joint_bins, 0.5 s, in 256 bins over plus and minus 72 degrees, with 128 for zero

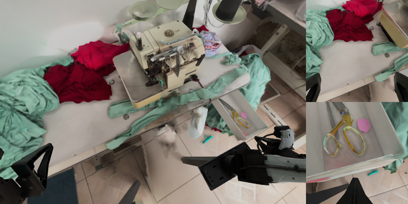R joints -118 114 38 -34 -40 -109, 14 -430 -47, 69 -6 -72, -23 -96 -14, 0. L joints 22 54 63 -57 30 29, 257 241 271, 71 -26 -65, -33 -94 1, 98. Camera 141 6 548, 34 -15 -93, -42 -91 -1

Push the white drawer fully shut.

169 120 109 174 119 160 0 128 128 128 128 128 128 254
